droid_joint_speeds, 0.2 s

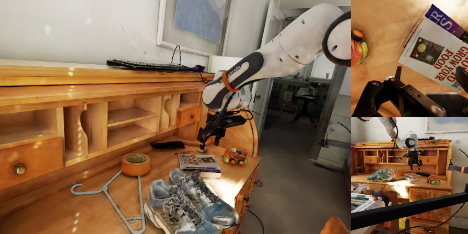R joints -15 47 -15 -84 14 136 -14, 660 -348 106, 7 -6 -100, 36 93 -3, 83. Camera 362 466 456, 50 -83 -26, -84 -54 10

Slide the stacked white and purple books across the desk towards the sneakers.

[0.14, 0.11, -0.13, 0.18, 0.08, -0.05, 0.71, 0.01]
